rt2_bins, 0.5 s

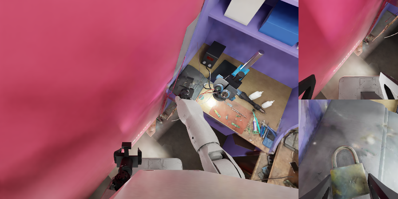R 628 -195 72, 68 -28 -68, -37 -93 2, 49. L 214 162 161, 65 0 -76, 0 -100 0, 89. Base. Camera 162 60 992, 38 0 -92, 1 -100 0

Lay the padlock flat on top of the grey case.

0 140 118 120 127 130 121 144 128 128 128 128 128 128 3 128 128 128
